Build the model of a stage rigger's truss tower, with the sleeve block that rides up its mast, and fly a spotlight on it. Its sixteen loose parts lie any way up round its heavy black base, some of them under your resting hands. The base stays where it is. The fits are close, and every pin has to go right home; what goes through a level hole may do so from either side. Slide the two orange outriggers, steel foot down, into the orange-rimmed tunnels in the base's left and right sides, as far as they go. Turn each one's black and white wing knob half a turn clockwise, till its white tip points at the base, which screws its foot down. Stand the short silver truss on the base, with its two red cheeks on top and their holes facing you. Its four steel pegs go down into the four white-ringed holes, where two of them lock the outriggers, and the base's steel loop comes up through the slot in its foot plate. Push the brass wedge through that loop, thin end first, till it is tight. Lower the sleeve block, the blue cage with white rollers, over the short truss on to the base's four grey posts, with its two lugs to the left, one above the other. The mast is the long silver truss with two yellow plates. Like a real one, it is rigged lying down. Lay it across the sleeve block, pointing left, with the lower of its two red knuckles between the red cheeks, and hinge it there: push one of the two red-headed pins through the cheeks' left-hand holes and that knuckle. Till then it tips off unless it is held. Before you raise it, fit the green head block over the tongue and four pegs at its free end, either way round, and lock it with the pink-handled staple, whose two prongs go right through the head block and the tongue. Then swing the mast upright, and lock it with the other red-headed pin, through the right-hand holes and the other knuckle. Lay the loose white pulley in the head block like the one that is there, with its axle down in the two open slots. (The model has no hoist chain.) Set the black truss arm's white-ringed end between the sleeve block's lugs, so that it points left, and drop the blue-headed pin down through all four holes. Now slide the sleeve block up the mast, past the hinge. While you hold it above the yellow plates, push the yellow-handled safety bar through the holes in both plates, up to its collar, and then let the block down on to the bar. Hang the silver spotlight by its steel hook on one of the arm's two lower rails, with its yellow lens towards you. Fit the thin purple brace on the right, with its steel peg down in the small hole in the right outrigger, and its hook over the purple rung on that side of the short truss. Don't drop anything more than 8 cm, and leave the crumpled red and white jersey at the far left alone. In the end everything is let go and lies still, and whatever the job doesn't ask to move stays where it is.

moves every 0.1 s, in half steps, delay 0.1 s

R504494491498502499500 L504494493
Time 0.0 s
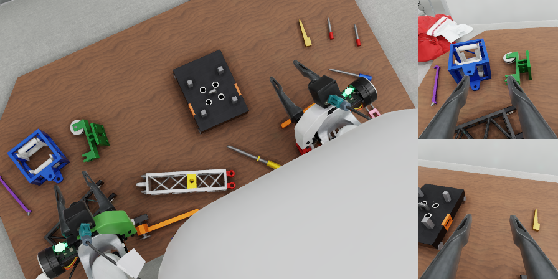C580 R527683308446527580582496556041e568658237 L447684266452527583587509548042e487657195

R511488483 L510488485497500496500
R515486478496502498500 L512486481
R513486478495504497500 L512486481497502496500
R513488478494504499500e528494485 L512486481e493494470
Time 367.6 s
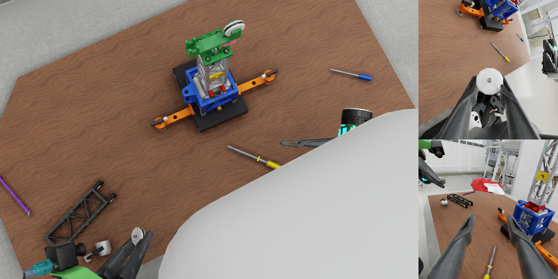C580 R523668272401489513514490599035e591649243 L476674247546542578569428498023e452633178

R478502485504492506500 L522494511503506490490
R475502483505492507500 L525492512503508488490
R475502483505492507500 L523494511503506488490
R475502483504492506500 L523494511503506488490
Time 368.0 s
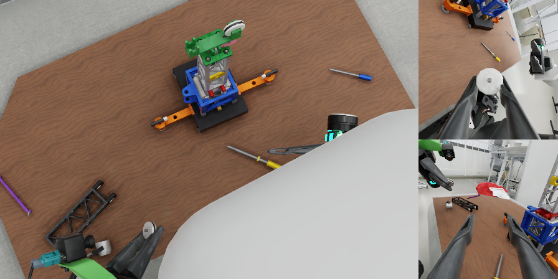C580 R519669269401485507509488599035e588651244 L480673249552537577564423494023e453636179

R475504483504492506500 L523494511502506487490
R475502483505492507500 L523494511502506487490
R474502485505492507500 L523494511503506488490
R476502486504492506500 L521494512503506490490
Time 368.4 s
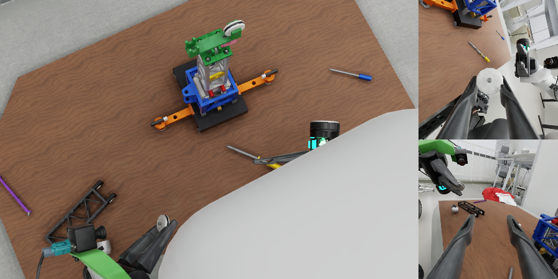C580 R514670266402480501504485599035e584653244 L485671251558531575556418491024e454639181

R479500488504494506500 L519496512503506490490
R482500487505494504500 L518496509503506490490
R482500487505494504500 L516496508502504492490
R483500489505494504500 L514496507502504492490
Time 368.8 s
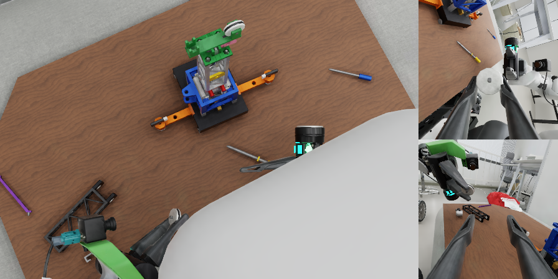C580 R510670263403477495499483599035e581654245 L489670253563526573550415487024e456641183

R489500495 L509498504501504494490
R489500495501498503500 L508498506502502496490
R488500492503496504500 L510498507503502495490
R488500492503496504500 L511498505501504494490
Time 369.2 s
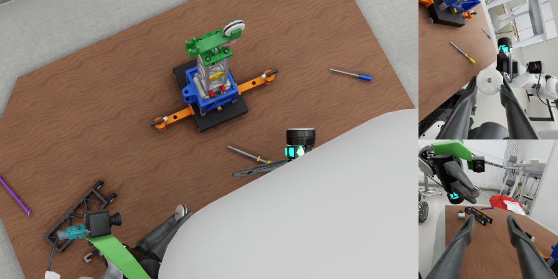C580 R508670262404475492497481598035e578655246 L491670255565523572546413485024e456643185

R489500495503496504500 L511498505501504494490
R489498495 L508498506503502495490
R489498495503498504500 L509498504502502496490
R492500494503496504500 L509498504500504496490
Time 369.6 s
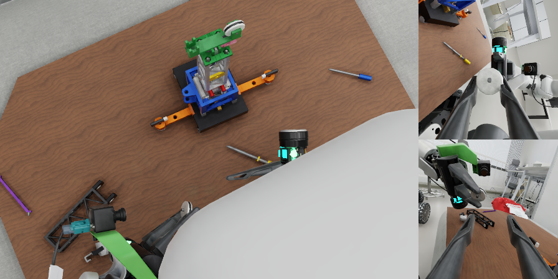C580 R506670261404473490495480598035e576656246 L493670256568519571543411484024e457644186

R492500494 L507498504
R493500496 L505498504502502496490
R493500496502498501500 L505498503e511508501
R494500495504498502500 L507498504502502496490
